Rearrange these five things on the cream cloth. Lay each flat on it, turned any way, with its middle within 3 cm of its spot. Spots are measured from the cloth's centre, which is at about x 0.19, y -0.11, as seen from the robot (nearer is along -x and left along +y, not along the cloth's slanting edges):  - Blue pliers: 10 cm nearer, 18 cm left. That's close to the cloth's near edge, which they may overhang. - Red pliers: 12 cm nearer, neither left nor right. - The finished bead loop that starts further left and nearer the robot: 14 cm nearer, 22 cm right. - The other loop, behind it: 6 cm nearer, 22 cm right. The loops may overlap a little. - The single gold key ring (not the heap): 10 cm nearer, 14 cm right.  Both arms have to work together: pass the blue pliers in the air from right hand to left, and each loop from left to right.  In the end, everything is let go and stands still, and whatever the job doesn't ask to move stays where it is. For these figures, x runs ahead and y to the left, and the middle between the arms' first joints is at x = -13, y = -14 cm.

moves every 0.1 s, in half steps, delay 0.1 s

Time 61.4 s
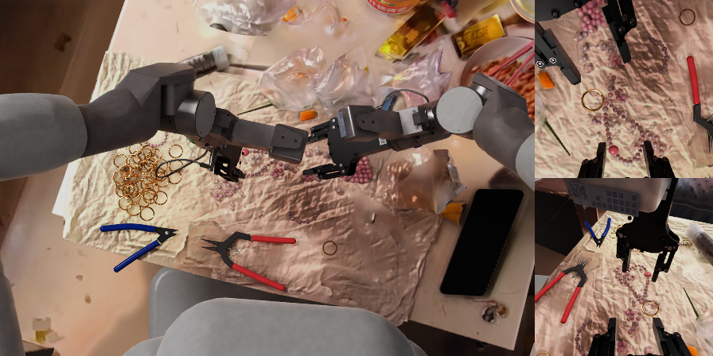C579 R517797314417555487485502599042e595698279 L494805314527596490468499405044e425684291

R498502506 L510498493500524498500
R498502502 L510498493500518498500
R500502500 L502500498500510500500
hold
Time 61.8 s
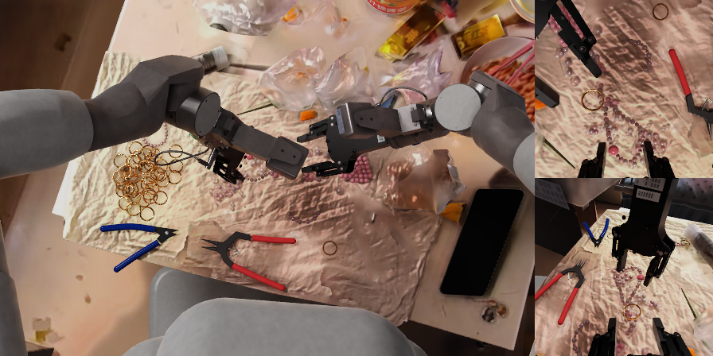C579 R517798315417554487486502599042e594699279 L495805313527595486456499410044e426684291

hold
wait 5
R494506498500498500500
R488510497
R482510495500496500500
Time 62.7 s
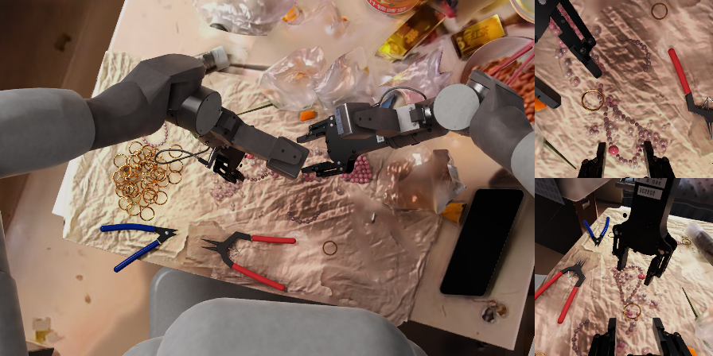C579 R516799314417555486485502599042e593700279 L495805313527595486456499410044e427684291

R484510497
R486508499
R488508497
R490504499
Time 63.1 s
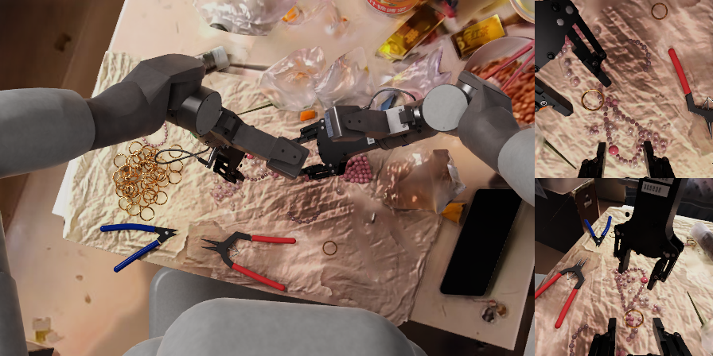C579 R513801314418555485484502599042e590702280 L495805313527595486456499410044e427684291

R488504499
R488506499
R492504499
R496502500498500500495
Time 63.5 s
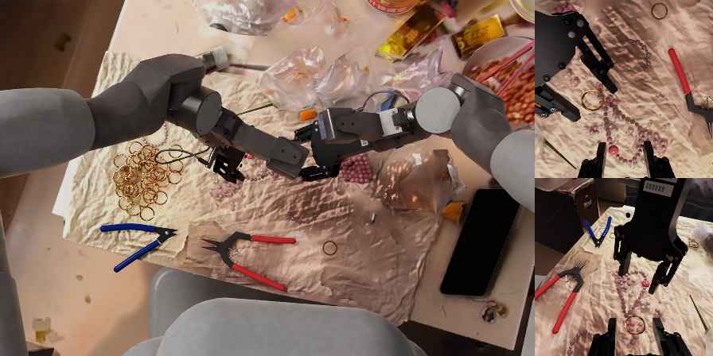C579 R511802313418555485484502599042e588703280 L495805313527595486456499410044e427684291

R500500502500500500495
R500500502500500500494
R500500500500500500494
R500500500500500500494
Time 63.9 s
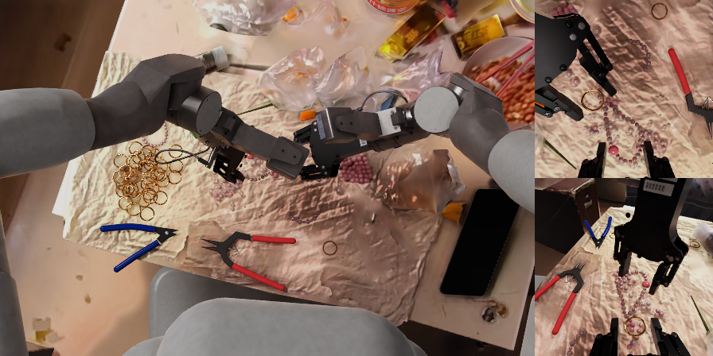C579 R511802314418555485484503599034e588703280 L495805313527595486456499410044e427684291

R500500500500500502494
R500500500500500500494
R500500500500500500494
R500498500500500500494
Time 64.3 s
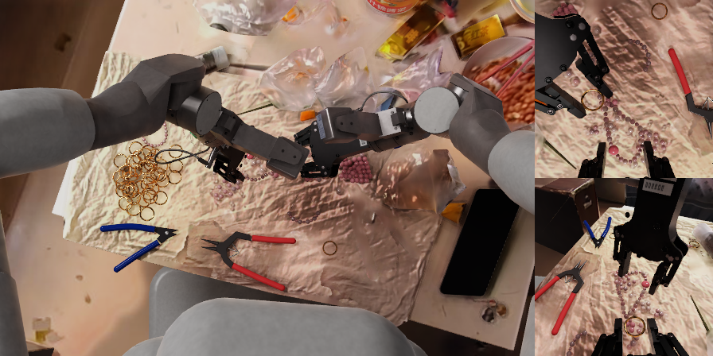C579 R511802313418555485484503599028e588704279 L495805313527595486456499410044e427684292

R502500502500500500494
R502500502500500500495
R500500502500500500495
R500500502500500500507
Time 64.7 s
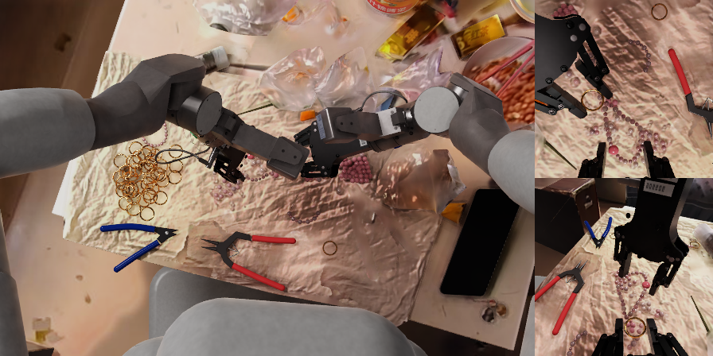C579 R511802313418555484483503599027e588704280 L495805313527595486455499411044e427684292

hold
hold
hold
L498500500500500502517
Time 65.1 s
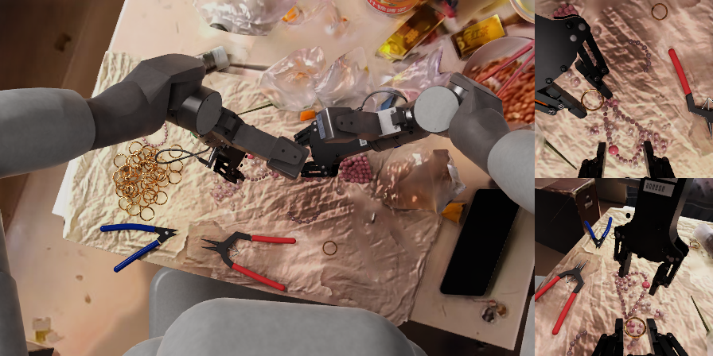C579 R511802313418555484483503599027e587704280 L495805313527595486455499410044e427684292

L498500500500500502517
L502500498500500500512
hold
hold
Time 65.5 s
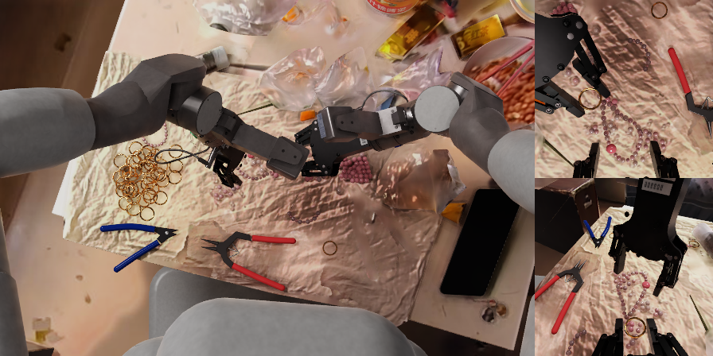C579 R511802314418555485483503599027e588703279 L495805313526595486456499410060e427684292

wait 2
R511502491500506502500 L494492502
R525504484502510502500 L488484507
R552512470500516502500 L479480514500494500500
R563512463500520504500 L475478514500490500500
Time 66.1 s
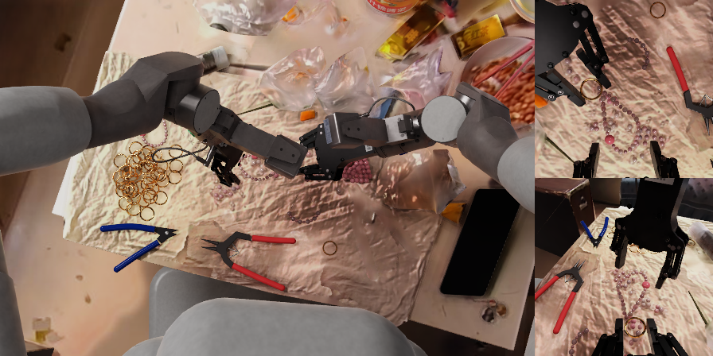C579 R514802312416553490489501599027e592703277 L494803313526595486456499410061e425682292

R561514463500518502500 L477480512500492500500
R559512463500520502500 L483488511502486498500
R559512461500522504500 L483496509502478498500e465508485
R567516457498522502500 L482500507500476498500e465512483
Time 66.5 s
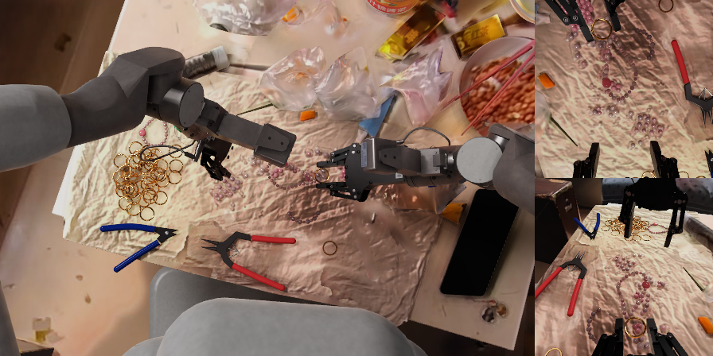C579 R527804306414550506507500600027e604702269 L489800316528596490466500406061e420681290

R565516457498522502500 L486504503500474496500
R565514459500522504500e540506445 L486506503502474498500
R565516457500520504500e534508445 L484506501500474498500
R567514461500524504500 L486506501500474498500
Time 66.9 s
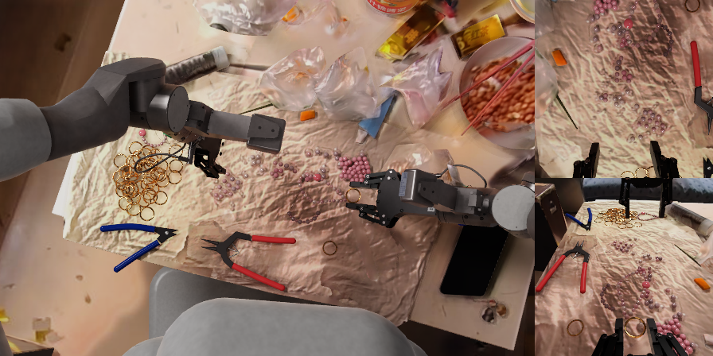C579 R539806299414547520522499598027e611702260 L486801317531595496485501401061e414683287

R567516459500524502500 L484506503500474498500
R565516457500522502500 L486506501500474496500
R563518457500520504500 L482508503502470498500
R565522459498522502500 L480510503500466498500
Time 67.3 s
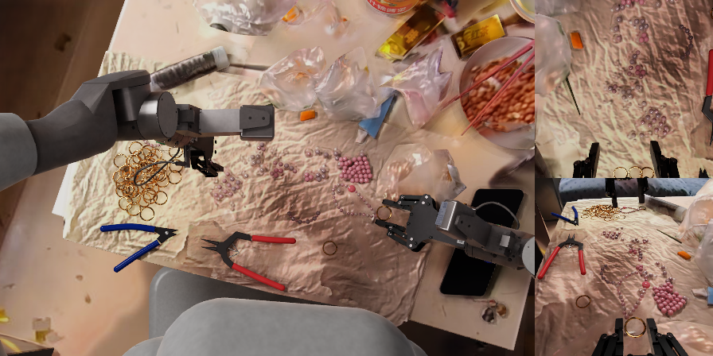C579 R550808293417544533537499593027e615703253 L483802319532595503502502400061e410685284

R546520470498514500500e507514459 L488506499500478498500
R527522480500506500500e496520468 L486506503500476498500
R519526493500508500500 L482508505500464496500
R509528489 L476510504502460496500e473534460
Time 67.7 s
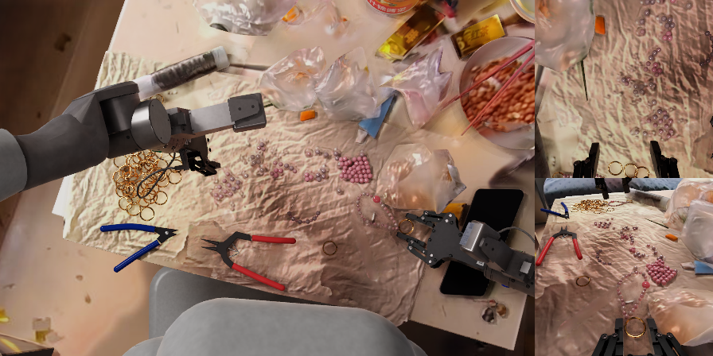C579 R559813288420544542546500589027e615707246 L480803321532594512527503404061e405689278

R500522494 L476510502500462496500e475536458
R498514498 L476510502500460496500
R498508498 L474510506502460498500
R500504498500498500514e499508484 L474512504500462496500
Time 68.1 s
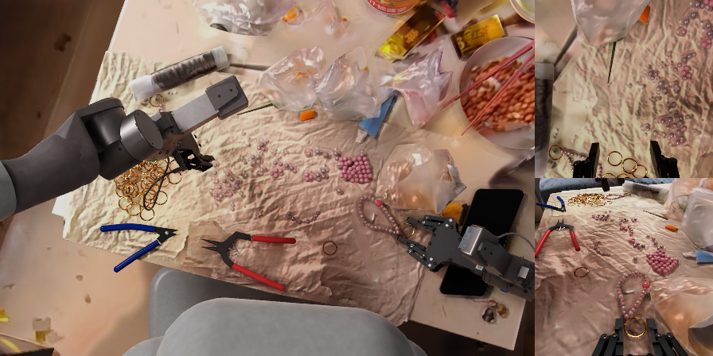C579 R559816287421544542546500589027e612710245 L475805322529593522553504416061e401695271

R500502498500498500513e501506482 L472512506500462496500
R504502500500502500509 L471510510502460498500
R506502498 L473510508502462496500
R504502498 L472510506502462496500
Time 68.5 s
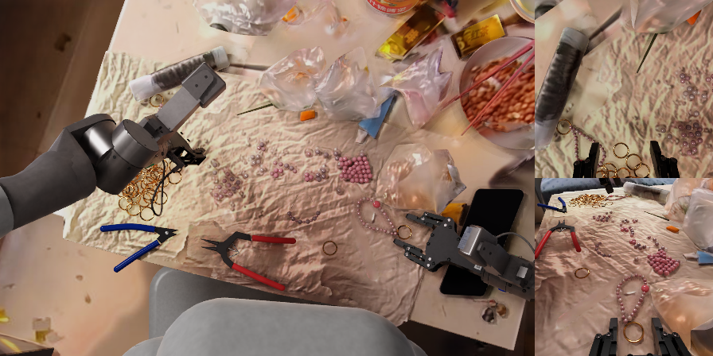C579 R559816287420544541546500589039e612711243 L469807325523592531575503434061e400700266

L469512508500460498500
L471512508500462496500
L471510510502462496500e502530470
Re503504484 L471510508502462498500e506530471
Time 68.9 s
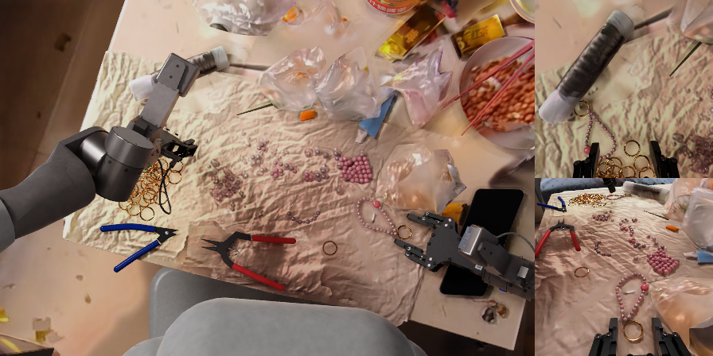C579 R559816288420544541546500589039e612711243 L464808327516592536589502454061e399703262

Re503504482 L476510506502466498500
L486508505502476498500
L488506505500480498500
L486506505500482498500
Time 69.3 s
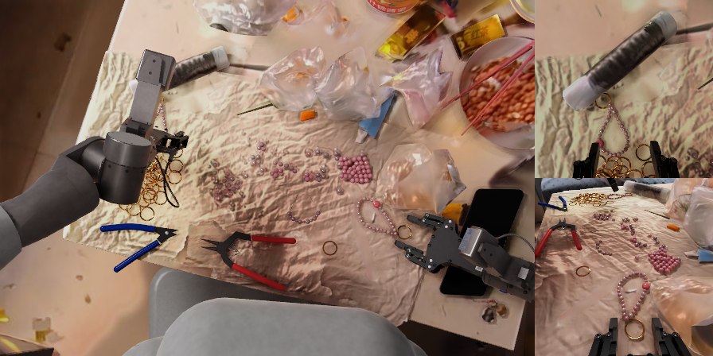C579 R559816287420544541546500589039e612711241 L459810328509591540597501476061e401708258

L486506505502482498500
L486506503500482498500
L488506503500484498500
L488504505502486498500
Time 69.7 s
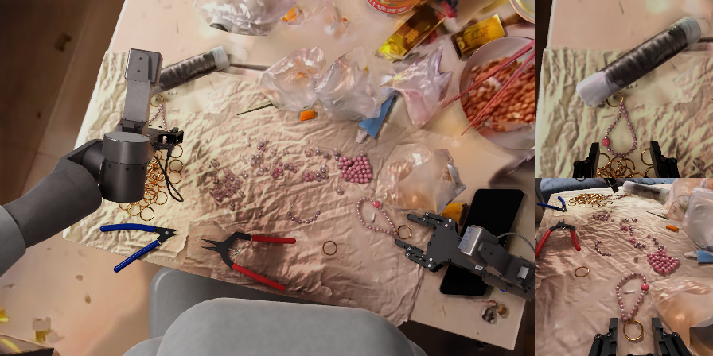C579 R559816287420544541546500589039e612711241 L456810329505591542599500488061e401709257

Re501504486 L494504500500492500500
Re501504486
hold
hold
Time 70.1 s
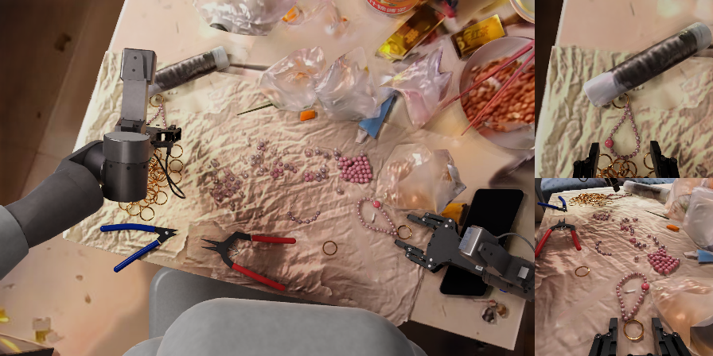C579 R559817287420544541546500589039e612712240 L456811329503591542600500491061e402710257

hold
hold
hold
hold
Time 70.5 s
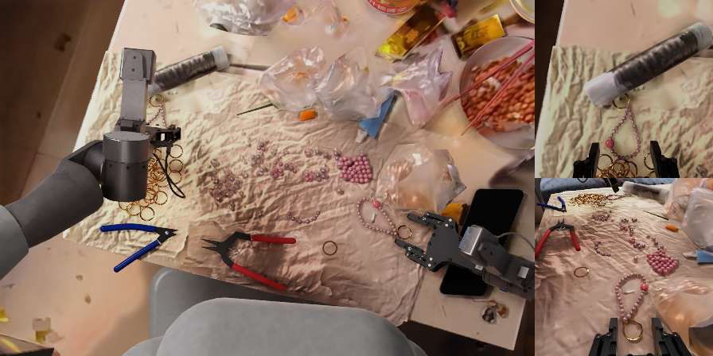C579 R559816288420544541546500589039e612712240 L456811330503591542600500492061e402710257

hold
hold
L498506500
L498510502498498500500
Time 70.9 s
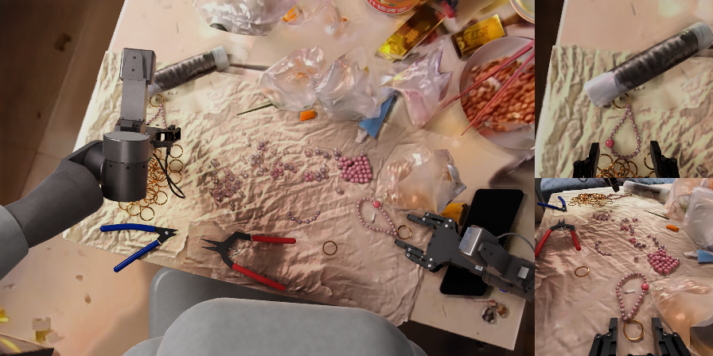C579 R559816287420544541546500589039e612712239 L455811329503591542600500492061e402710257

L500518502
L500524502498498498500
L498524502
L498522500
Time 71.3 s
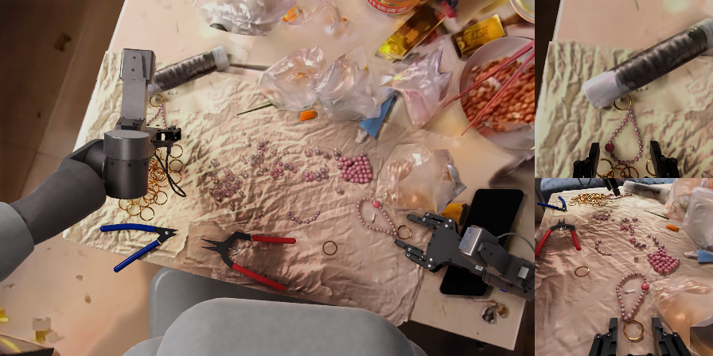C579 R559816287420544541546500589039e612712239 L455815330503591540600499493061e404712258

L502514500
L502510498
L500504500500500500495
L500502500500500500495
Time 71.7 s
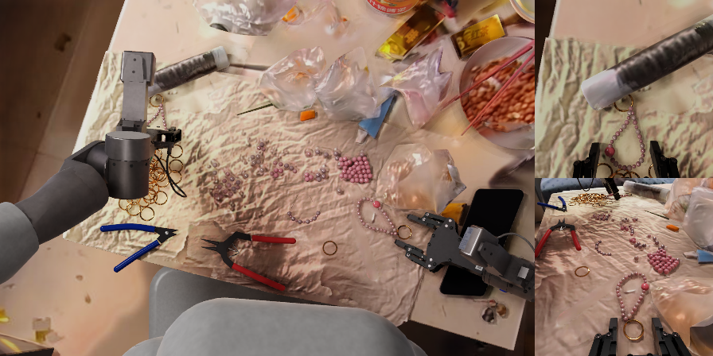C579 R559816287420544541546500589039e612712239 L455817330503591540600500493060e405712258

L502500500500500500494
L502500500500500500494
L502500500500500500494
L500500500500500500494
